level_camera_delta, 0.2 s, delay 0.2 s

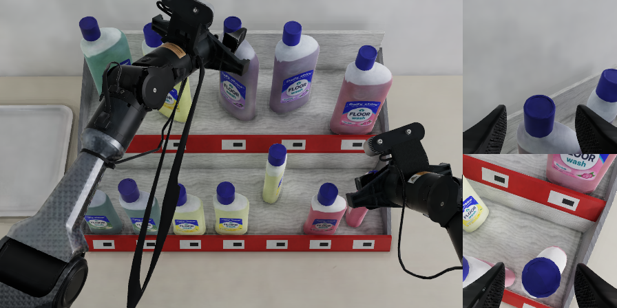R 241 770 375, -18 82 54, 95 0 32, 55. L -12 634 575, 51 36 78, 84 1 -55, 55. Camera 967, 0 88 48, 100 0 0

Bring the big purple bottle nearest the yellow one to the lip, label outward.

R499517503500494499492 L511524521500499500493
